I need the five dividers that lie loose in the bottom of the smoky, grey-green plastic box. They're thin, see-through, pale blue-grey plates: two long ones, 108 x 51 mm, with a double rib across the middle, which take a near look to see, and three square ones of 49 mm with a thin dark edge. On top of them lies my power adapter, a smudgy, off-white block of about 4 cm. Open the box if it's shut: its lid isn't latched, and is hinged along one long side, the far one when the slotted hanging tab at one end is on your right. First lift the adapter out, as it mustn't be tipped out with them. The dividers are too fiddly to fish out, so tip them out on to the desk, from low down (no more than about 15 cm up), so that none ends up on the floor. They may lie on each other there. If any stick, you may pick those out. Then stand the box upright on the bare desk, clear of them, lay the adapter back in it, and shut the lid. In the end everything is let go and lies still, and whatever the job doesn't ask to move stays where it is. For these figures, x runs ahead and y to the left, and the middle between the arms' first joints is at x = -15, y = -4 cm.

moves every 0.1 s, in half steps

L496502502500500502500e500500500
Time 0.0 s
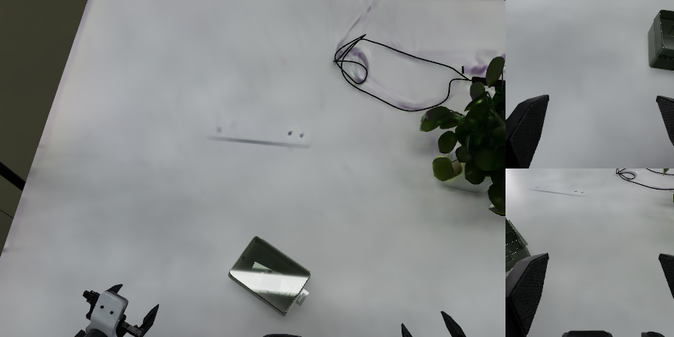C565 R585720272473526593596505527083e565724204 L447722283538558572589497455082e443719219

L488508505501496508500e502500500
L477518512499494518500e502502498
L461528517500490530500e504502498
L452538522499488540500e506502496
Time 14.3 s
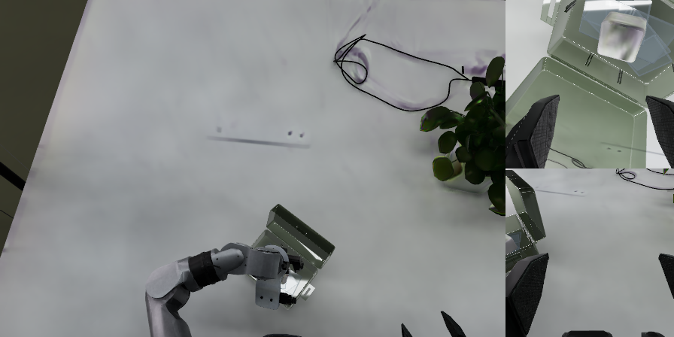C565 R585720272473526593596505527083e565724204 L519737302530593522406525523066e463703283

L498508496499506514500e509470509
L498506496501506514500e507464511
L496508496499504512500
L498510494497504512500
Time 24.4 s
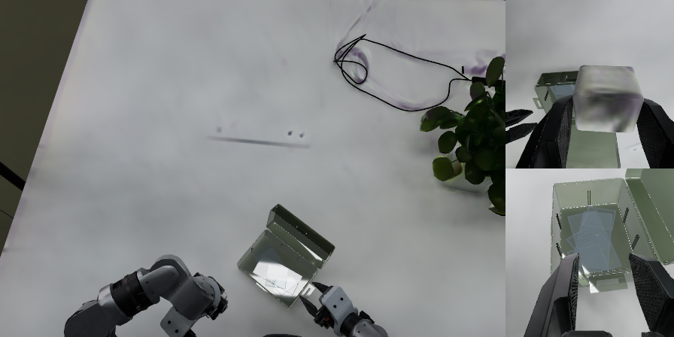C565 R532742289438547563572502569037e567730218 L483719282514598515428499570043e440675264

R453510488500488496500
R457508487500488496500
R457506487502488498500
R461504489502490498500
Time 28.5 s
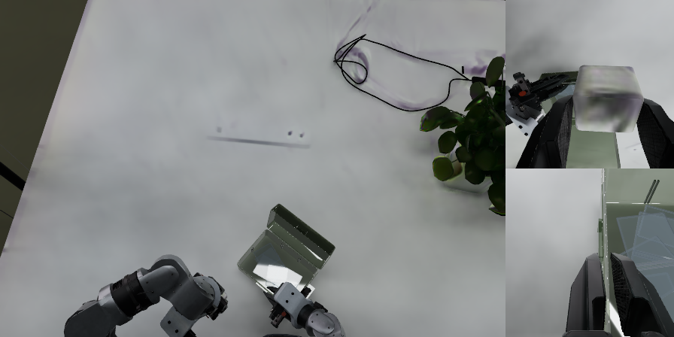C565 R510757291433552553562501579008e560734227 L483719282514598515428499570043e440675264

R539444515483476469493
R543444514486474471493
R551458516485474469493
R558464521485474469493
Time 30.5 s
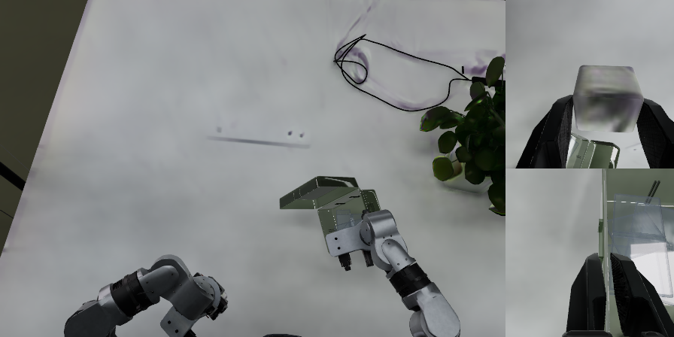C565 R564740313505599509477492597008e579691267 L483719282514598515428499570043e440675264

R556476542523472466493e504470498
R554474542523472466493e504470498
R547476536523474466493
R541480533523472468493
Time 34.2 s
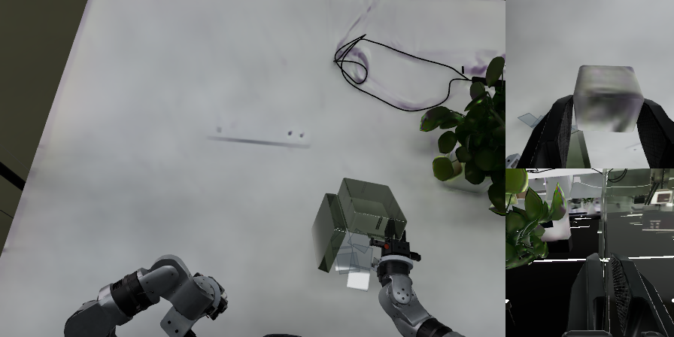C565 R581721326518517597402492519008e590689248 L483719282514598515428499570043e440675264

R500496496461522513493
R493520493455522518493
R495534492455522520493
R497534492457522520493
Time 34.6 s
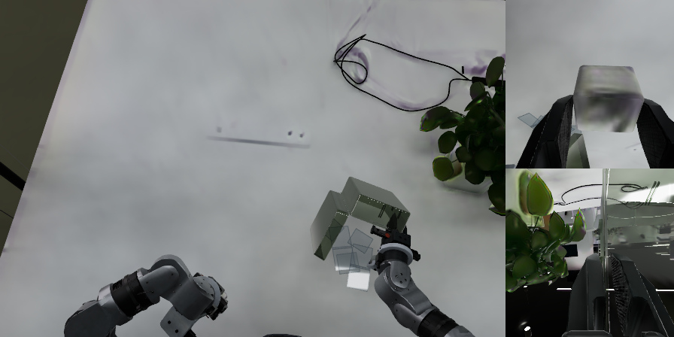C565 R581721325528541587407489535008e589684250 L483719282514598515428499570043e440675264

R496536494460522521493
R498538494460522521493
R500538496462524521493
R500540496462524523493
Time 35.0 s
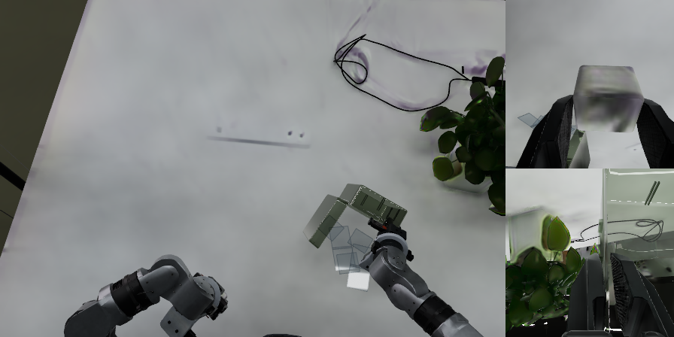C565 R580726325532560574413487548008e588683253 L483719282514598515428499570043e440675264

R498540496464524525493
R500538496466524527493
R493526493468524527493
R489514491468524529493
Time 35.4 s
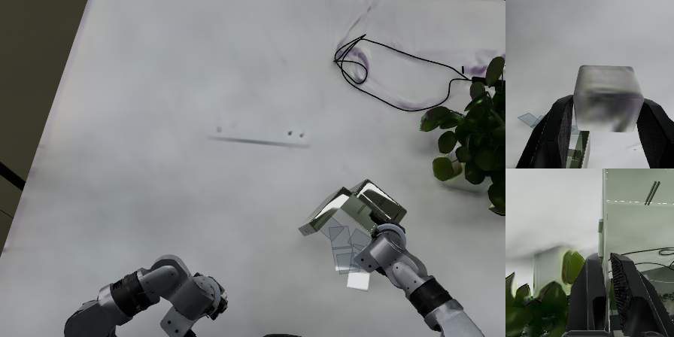C565 R580733324531578555423487562008e585684259 L483719282514598515428499570043e440675264

R479506486468522531493
R474504482469522533493
R466502477471522533493
R460500475473522534493
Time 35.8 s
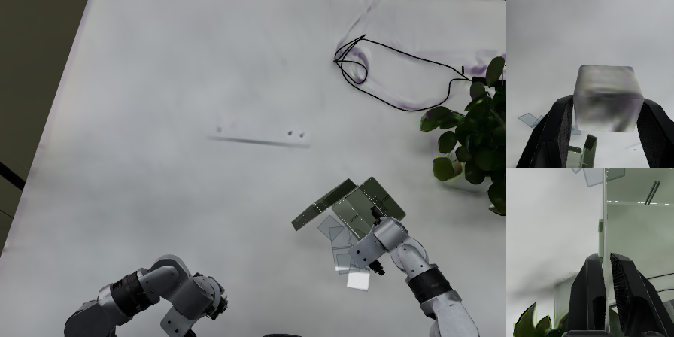C565 R576734320522592533437488577008e582684262 L483719282514598515428499570043e440675264

R451500470475522534493e493510511
R447500468475522536493
R439498465477524538493
R437498463477524538493
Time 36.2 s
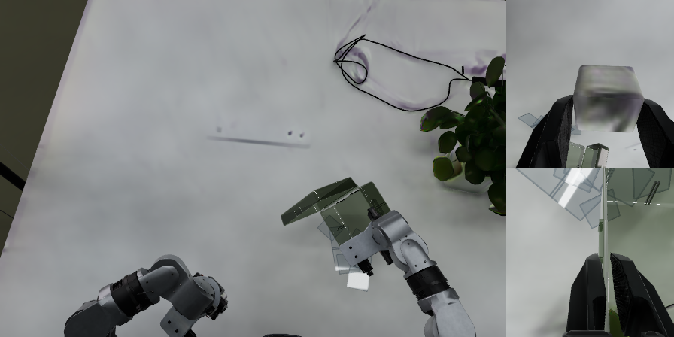C565 R569734315507598517452488587008e582685263 L483719282514598515428499570043e440675264

R430504456479522540493
R426508452479520540493
R421508448481522540493
R419508448481522542493
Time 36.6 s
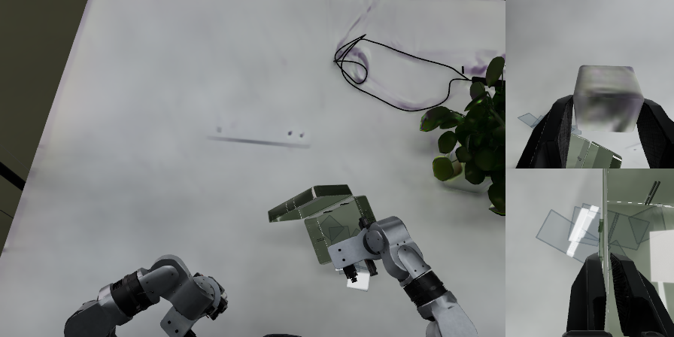C565 R559735308489599507465490593008e583686262 L483719282514598515428499570043e440675264

R445504466488514529493
R443504467490512527493e505496492
R437506463491516531493e507498489
R447510462490512525493
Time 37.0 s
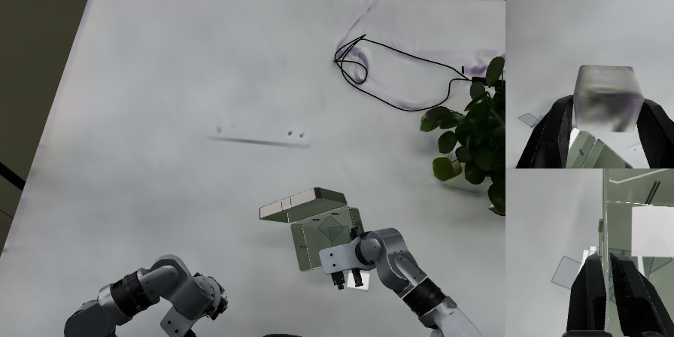C565 R548736301470596503479491597008e584686260 L483719282514598515428499570043e440675264

R442514459490512527493
R436512459492514531493
R445510462492512529493
R441508461492512531493
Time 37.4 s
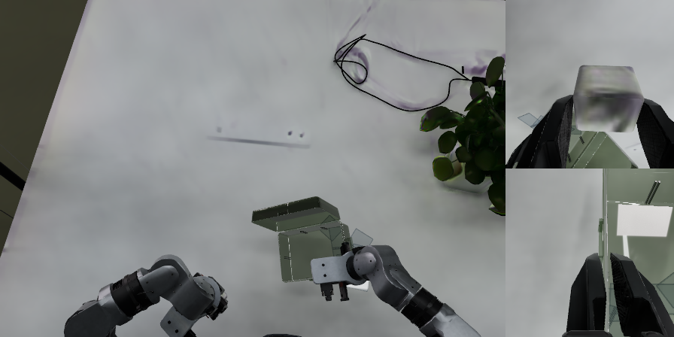C565 R540739294456590502490493599008e586689257 L483719282514598515428499570043e440675264

R434510459495516533493
R443510463494512529493
R441510463496512530493
R437514461497514534493
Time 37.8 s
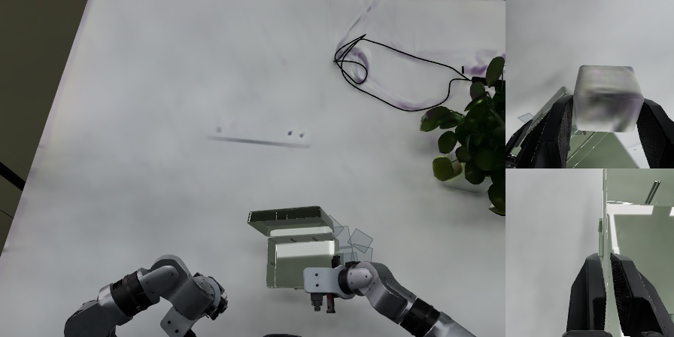C565 R532742288443582505501495600008e587692255 L483719282514598515428499570043e440675264

R447510464496510528493
R443508467501512532493
R437514465501514538493
R432530455500518546493e501566462
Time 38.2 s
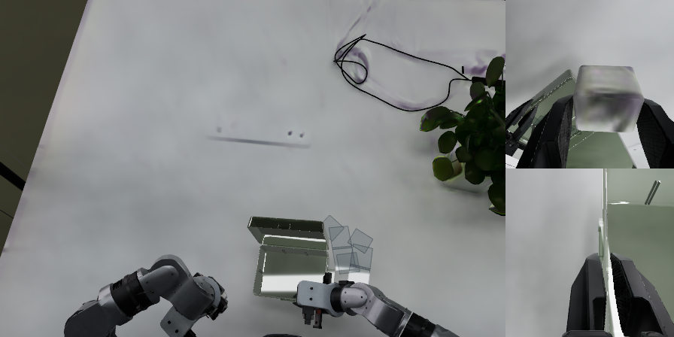C565 R525746283433573510511497599008e589696251 L483719282514598515428499570043e440675264

R433532461502518548493e497574458
R444536473507516542493
R453536484509514537493
R469536485506506524493
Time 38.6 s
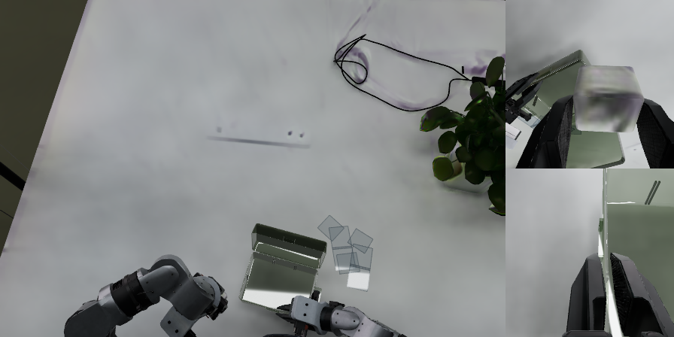C565 R516755278418554520525501597008e587709244 L483719282514598515428499570043e440675264

R481532486503500514493
R489516489502498506493
R489508485
R491504483496496502523
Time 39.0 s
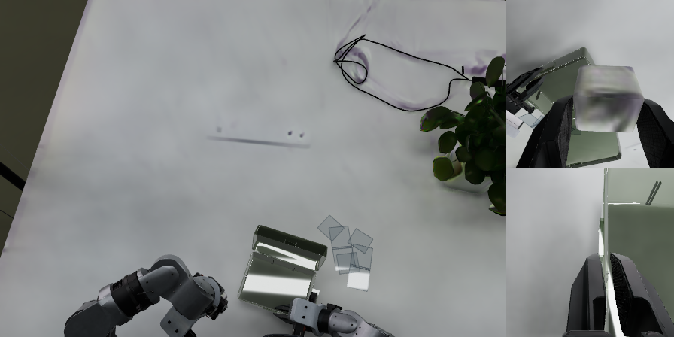C565 R515757279417551523526499597010e586712243 L483719282514598515428499570043e440675264

R491504483496496502523
R491502483496496504517
R489500483496496504500
R491500487
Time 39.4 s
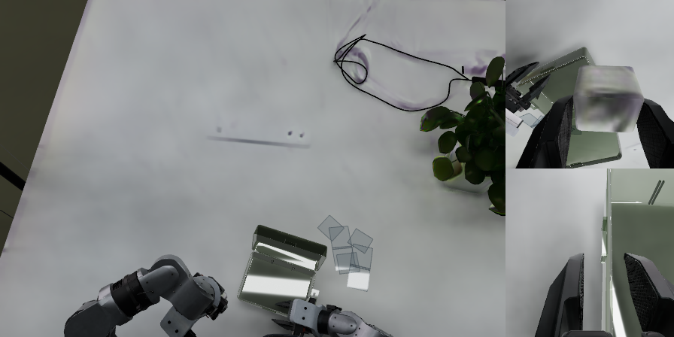C565 R515758278417551522525499597029e586712243 L483719282514598515428499570043e440675264

R493502489
R495502490
R513464489
R533426487
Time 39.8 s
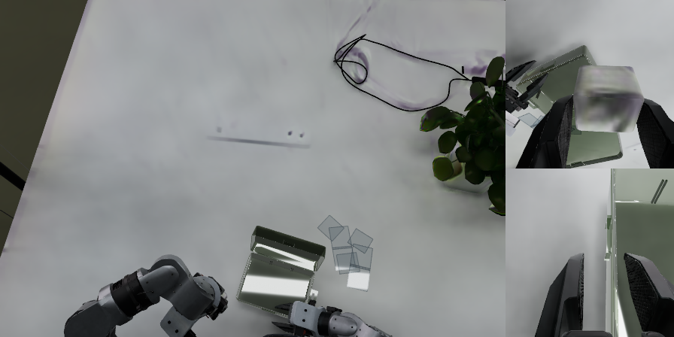C565 R516756276417552520524500597029e587710242 L483719282514598515428499570043e440675264

R554418494500502502478
R558430503500502506478
R553450508503500508488
R561464515504500506500e510462473
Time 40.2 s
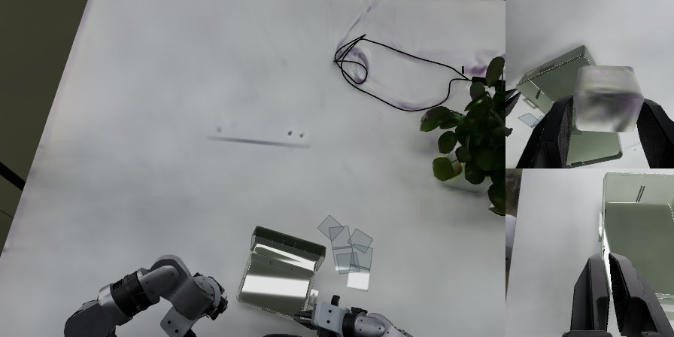C565 R527746274417552519523502597005e592698237 L483719282514598515428499570043e440675264

R570480518504502504500e506474475
R574488524506504503500
R552486526508504501500
R544488520506504502500
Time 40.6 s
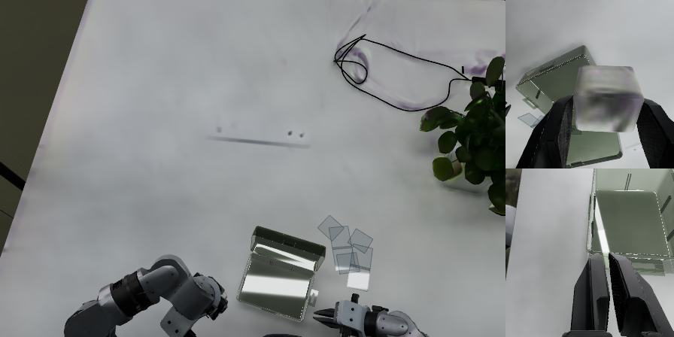C565 R536745275416551519523502597005e593695234 L483719282514598515428499570043e440675264

R542490517
R544492518
R540492519
R536492517
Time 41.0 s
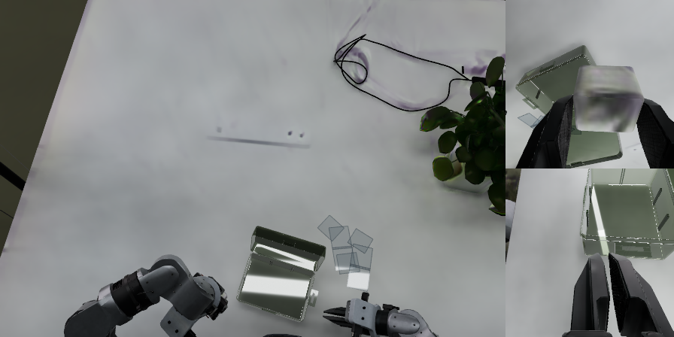C565 R541745276416550519523503597005e593694234 L483719282514598515428499570043e440675264

R529494516
R525492514
R523492514
R523492514
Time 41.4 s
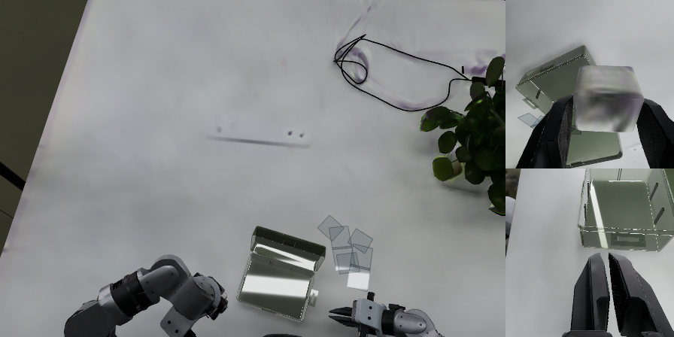C565 R544745276416550519523503597005e593694233 L483719282514598515428499570043e440675264

R523494516
R521494516
R517492515
R511492513
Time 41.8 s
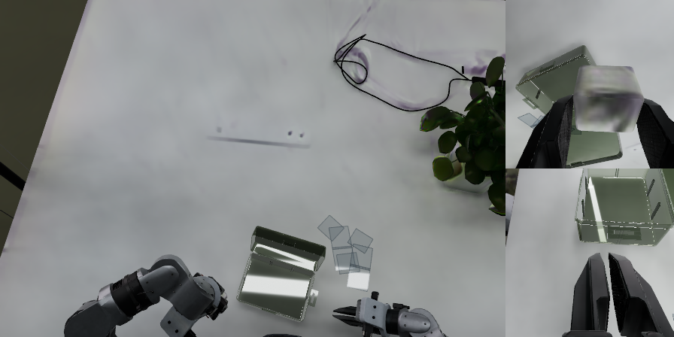C565 R547745276416551519523503597005e593694233 L483719282514598515428499570043e440675264

R509492513
R509492513
R509492513
R509492513
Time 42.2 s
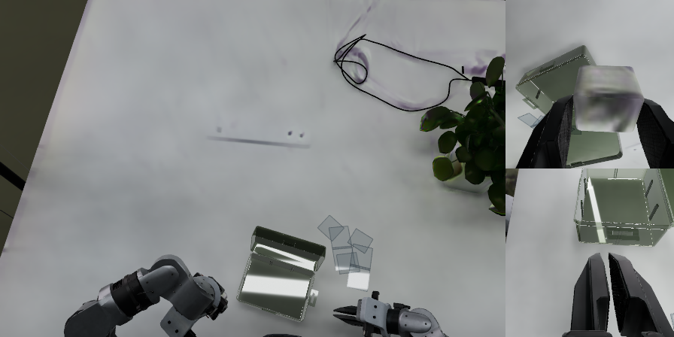C565 R547745277416550519524502597005e593693233 L483719282514598515428499570043e440675264

R507494511
R505498508
R502498504
hold
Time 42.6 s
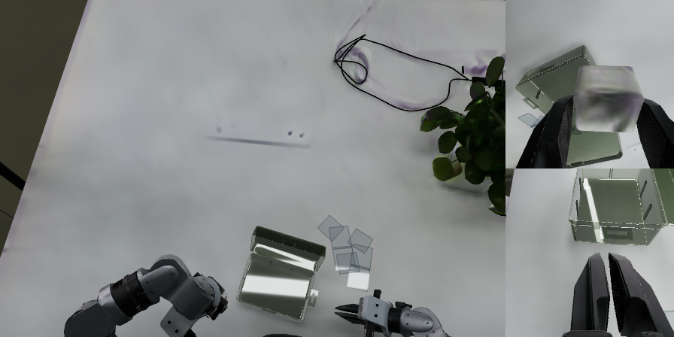C565 R548744278416550521525501597005e593693233 L483719282514598515428499570043e440675264

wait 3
L504502502e502500504
L515510507496500498490e509500515
L529522516494498498490e523502532
L544534526492494501490e536504547
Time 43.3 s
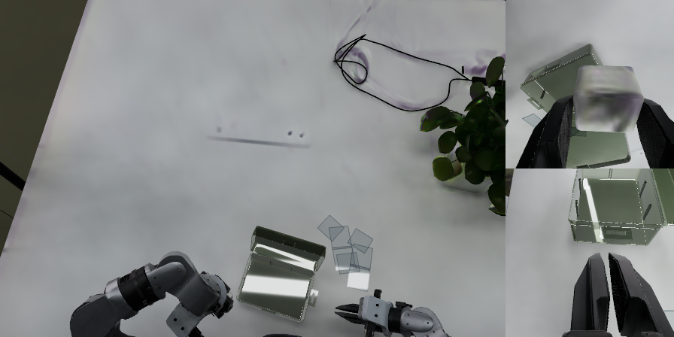C565 R548744278416550521525501597005e593693233 L487722282515598511429502571043e443675268

L559546533492492501490e549506558
L569556538494492500490e561508561
L574564540498494502490e569512559
L578570540504496502490e575514552
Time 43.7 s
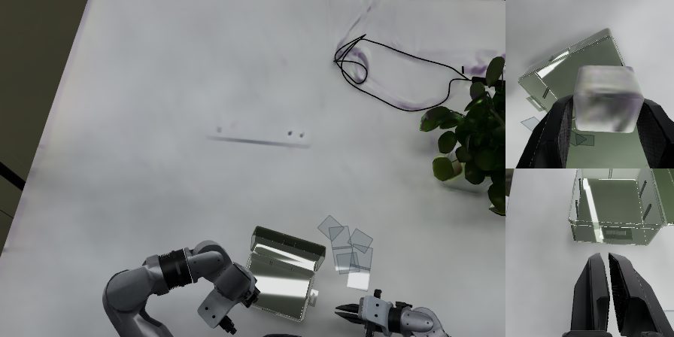C565 R548744278416550521525501597005e593693233 L500732287513599506429505570043e454677278

L575568536508500501490e576516544
L571564534512502499490e571514532
L563554529514504497490e564514523
L550542526514504497490e549510514
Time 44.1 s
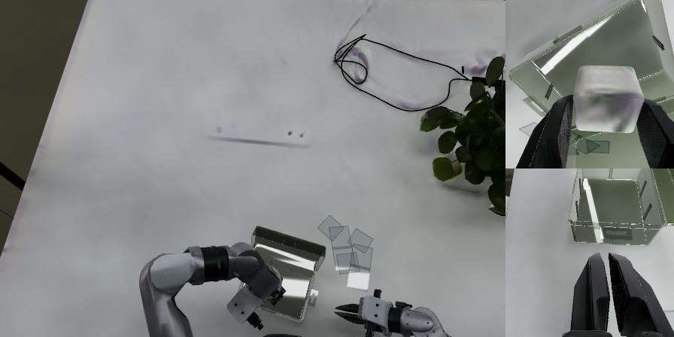C565 R548744278416550521525501597005e593693233 L512743290513599509432502573043e467680285

L532524521512504497490e531506508
L515510515508502497490e514502503
L505500512
L502496506
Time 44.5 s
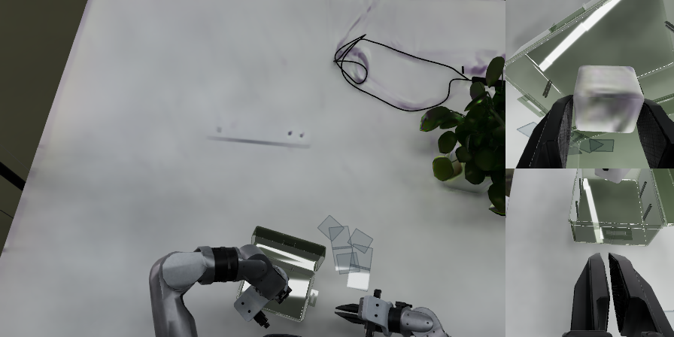C565 R548744278416550521525501597005e593693233 L515746291514598512432501574043e470680286

L502496506
L502496506
L502496506
L502496504
L500496504
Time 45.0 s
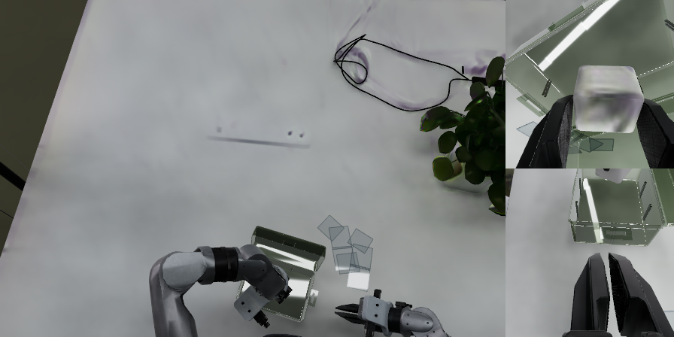C565 R548744278416550521525501597005e593693233 L515746292515598512433501574043e470680286

L500496504
L500496502
hold
hold
